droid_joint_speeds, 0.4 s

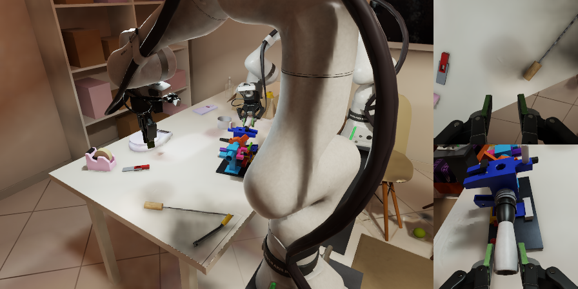R joints -21 32 43 -127 53 132 -123, 429 -132 107, -30 79 -54, 95 25 -17, 31. L joints -22 4 12 -125 -1 128 110, 533 387 214, 0 0 -100, -89 45 0, 33. Camera -104 936 642, 49 -73 -48, -83 -55 -1

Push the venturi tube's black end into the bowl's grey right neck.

[-0.01, -0.01, 0.02, -0.01, 0.00, 0.00, 0.01, 1.00, 0.00, 0.00, 0.00, 0.00, 0.00, 0.00, 0.00, 0.60]
